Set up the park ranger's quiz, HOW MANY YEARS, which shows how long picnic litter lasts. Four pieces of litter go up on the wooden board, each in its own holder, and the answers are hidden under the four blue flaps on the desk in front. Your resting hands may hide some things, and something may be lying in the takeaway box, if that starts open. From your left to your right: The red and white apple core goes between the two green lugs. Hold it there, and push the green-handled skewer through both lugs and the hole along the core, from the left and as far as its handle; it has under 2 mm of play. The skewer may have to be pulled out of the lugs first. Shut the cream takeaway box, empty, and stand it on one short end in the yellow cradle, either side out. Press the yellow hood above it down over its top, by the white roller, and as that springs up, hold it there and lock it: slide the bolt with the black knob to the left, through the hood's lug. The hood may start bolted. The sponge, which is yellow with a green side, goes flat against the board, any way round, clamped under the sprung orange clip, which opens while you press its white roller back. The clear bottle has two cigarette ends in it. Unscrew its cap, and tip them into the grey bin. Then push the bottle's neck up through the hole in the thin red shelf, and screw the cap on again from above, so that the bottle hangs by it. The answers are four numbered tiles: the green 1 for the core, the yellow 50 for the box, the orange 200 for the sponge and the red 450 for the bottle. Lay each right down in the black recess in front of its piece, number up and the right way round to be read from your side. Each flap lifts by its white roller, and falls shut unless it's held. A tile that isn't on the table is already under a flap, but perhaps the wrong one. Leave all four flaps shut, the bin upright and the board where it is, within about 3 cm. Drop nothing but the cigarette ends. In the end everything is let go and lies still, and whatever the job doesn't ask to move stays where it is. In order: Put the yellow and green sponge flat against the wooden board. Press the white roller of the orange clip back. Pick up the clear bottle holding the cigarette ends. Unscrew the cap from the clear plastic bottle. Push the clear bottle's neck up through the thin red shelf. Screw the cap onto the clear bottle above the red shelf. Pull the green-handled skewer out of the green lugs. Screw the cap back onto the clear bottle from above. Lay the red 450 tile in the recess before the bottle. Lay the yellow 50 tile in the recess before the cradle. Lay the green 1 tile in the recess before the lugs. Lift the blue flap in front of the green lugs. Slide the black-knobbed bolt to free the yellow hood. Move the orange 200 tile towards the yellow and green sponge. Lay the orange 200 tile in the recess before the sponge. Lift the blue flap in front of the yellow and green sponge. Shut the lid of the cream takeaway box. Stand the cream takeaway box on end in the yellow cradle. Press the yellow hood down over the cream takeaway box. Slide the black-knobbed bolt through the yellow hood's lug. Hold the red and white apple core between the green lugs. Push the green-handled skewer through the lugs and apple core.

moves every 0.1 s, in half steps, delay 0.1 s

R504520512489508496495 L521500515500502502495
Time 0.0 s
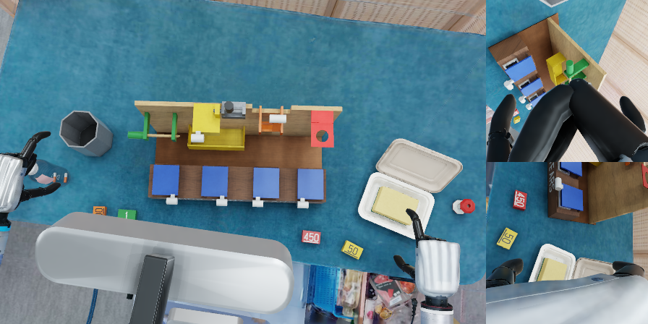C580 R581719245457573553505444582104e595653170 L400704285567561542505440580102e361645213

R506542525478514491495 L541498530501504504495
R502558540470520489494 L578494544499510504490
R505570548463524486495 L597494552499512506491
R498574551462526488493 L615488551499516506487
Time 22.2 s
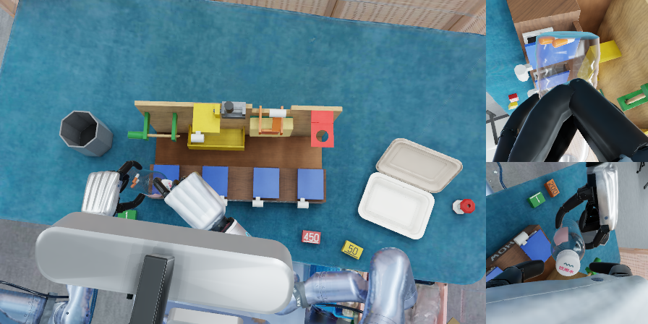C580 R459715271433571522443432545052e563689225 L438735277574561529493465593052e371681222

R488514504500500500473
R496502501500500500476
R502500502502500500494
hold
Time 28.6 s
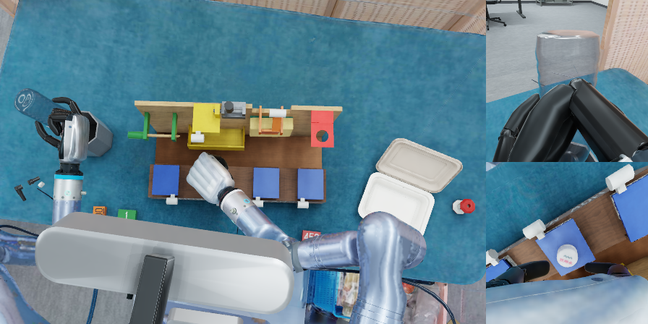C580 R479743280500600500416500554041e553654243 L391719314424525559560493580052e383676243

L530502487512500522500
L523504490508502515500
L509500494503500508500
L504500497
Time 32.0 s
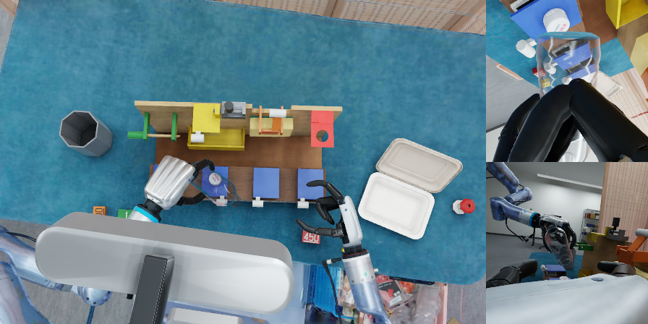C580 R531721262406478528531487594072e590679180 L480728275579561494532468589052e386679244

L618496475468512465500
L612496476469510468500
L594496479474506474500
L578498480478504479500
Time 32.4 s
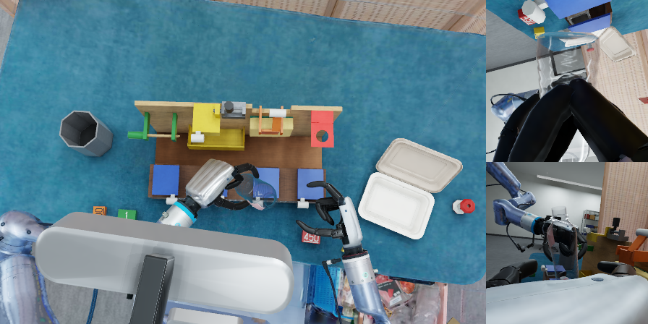C580 R531721262407477528531487594072e590679179 L503727271591535477532480593052e396686248

L556500485483502484500
L543500487488502488500
L523500494495500493500
L508502497
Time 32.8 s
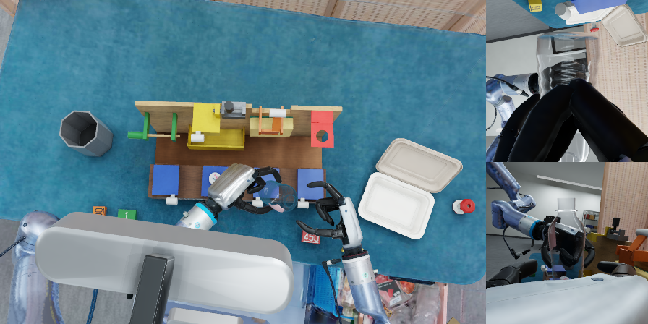C580 R531721262407477528531487594072e590679179 L514726268593523472531487594052e403690247

hold
hold
hold
R481494505
R467488509
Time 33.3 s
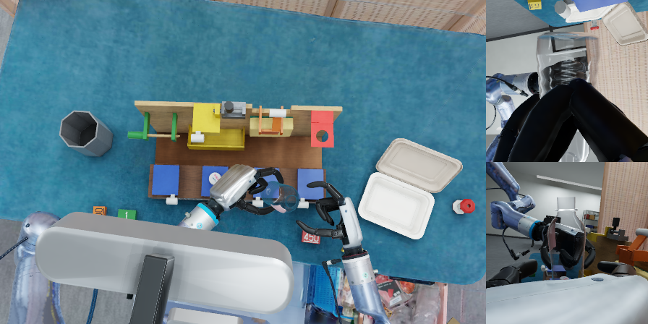C580 R530721262407478528531487594072e589680179 L514726268594522472531487594052e404691247

R465484510502500502500
R473488508
R477490508
R479490507
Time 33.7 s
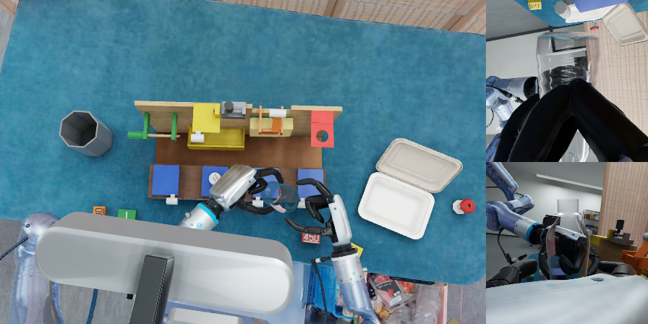C580 R524719264407478528532486594073e588682179 L514727268594522472531487594052e404691247

R483492507
R488494504
R489494506502500500495
R485494506502500500495
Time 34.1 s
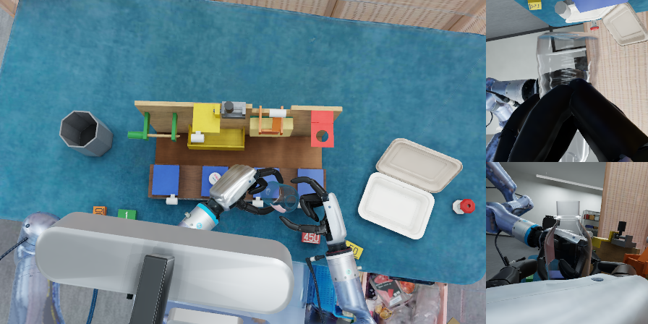C580 R521718264407478528532486594073e588683180 L514727268594522472531487594052e404691247

R485494506
R488494504
R492496503500500502471
R496498503500500502471
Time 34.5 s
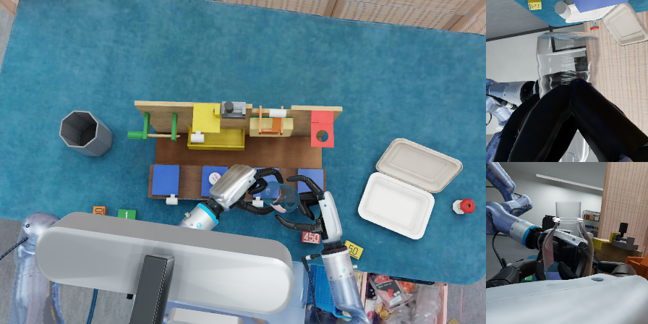C580 R519718265407477528532486594064e587684180 L514727268594522472531487594052e404691247

R498498502500500500492
R498498500500500500493
R498498500500500500493
hold
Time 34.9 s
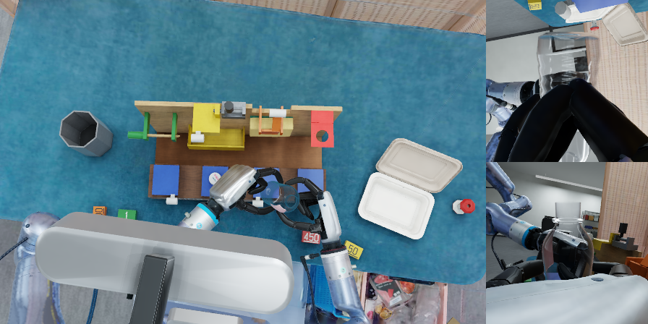C580 R519718265407477529532486594054e587684180 L514727268594522472531487594052e404691247

hold
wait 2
L500498500500500500515
L500498500500500500515
L500500500500500500523
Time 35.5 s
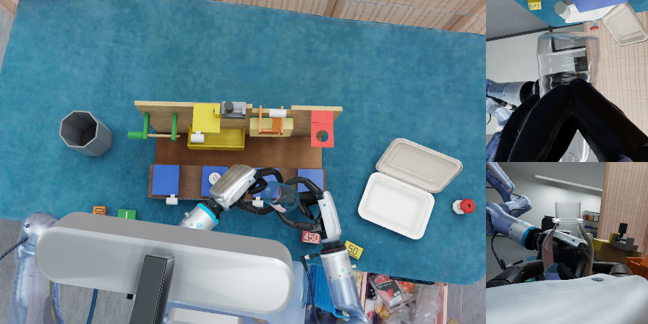C580 R519717265407477529532486594054e587684180 L514727268594522472531487594054e404691247

L500500500500500502521
R521506495 L481496505500502502511
R541510490 L463490512
R564518508492498499490 L452504518509502519500
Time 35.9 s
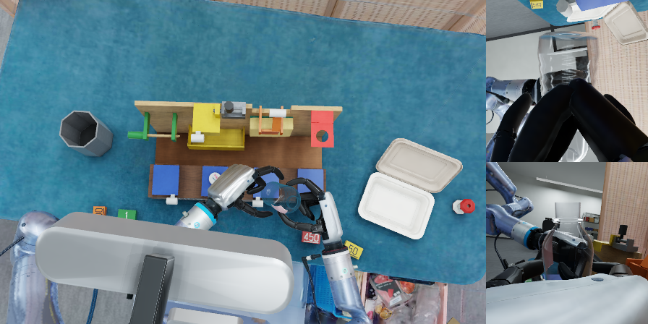C580 R521717264407476528532486594054e588682181 L512726268593522472532487594073e402689248

R577520528482494501490 L454516515515506534500
R587508553473502496490 L458520515518508540496
R594496568466508491490 L458524517521510545500
R587494563464518487490 L460524514522510547500
